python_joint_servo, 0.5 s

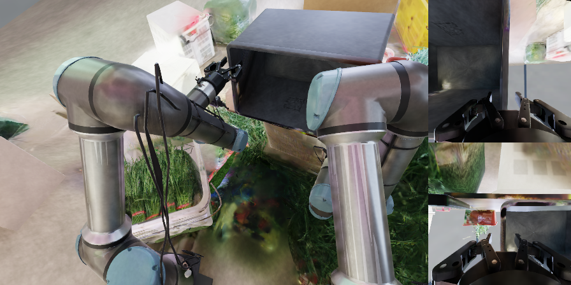R joints 95 -31 132 -278 -119 2, 528 -257 92, 91 -41 -3, 41 91 1, 61. L joints 68 -53 113 -238 -93 1, 715 148 255, 91 -41 -3, 41 91 2, 62. Camera -5 2 729, 57 26 -78, 15 -96 -22
right.servo_j([1.653, -0.543, 2.300, -4.860, -2.070, 0.035])
right.gripper.move(0.061)
left.servo_j([1.194, -0.922, 1.970, -4.161, -1.617, 0.019])
left.gripper.move(0.062)

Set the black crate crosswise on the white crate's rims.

right.servo_j([1.649, -0.537, 2.289, -4.857, -2.065, 0.035])
left.servo_j([1.194, -0.915, 1.957, -4.155, -1.617, 0.019])
